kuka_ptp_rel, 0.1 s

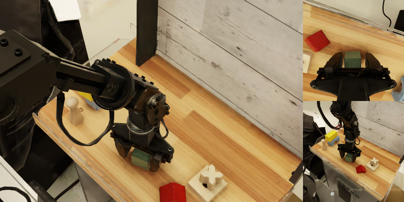R joints 6 9 45 3 37 -15, 230 24 25, -3 0 -100, -31 95 1, 46. Camera 36 -185 591, 41 39 -83, 69 -72 0

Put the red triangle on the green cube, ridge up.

PTP_REL {A1 -2.17, A2 -1.44, A3 -0.03, A4 0.00, A5 1.05, A6 4.42}
GRIP(46.4)
